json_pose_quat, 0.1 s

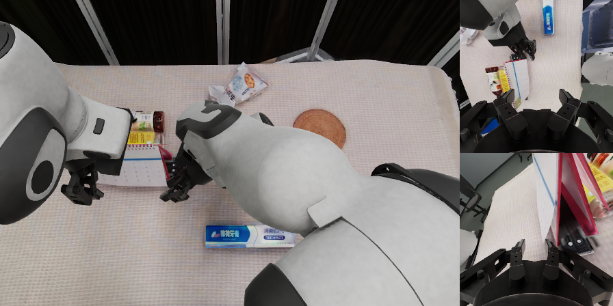R 369 179 45, -30 70 -65, 88 -5 -47, 40. L 329 245 309, -1 2 -100, -100 2 1, 85. Camera 168 9 853, 36 3 -93, 9 -100 1
{"right": {"position": [0.369, 0.179, 0.045], "rotation": [0.408, -0.716, -0.556, -0.105], "gripper": 0.040}, "left": {"position": [0.329, 0.245, 0.309], "rotation": [0.004, -0.700, 0.714, 0.009], "gripper": 0.085}}

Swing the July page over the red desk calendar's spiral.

{"right": {"position": [0.369, 0.185, 0.035], "rotation": [0.388, -0.722, -0.563, -0.105]}}
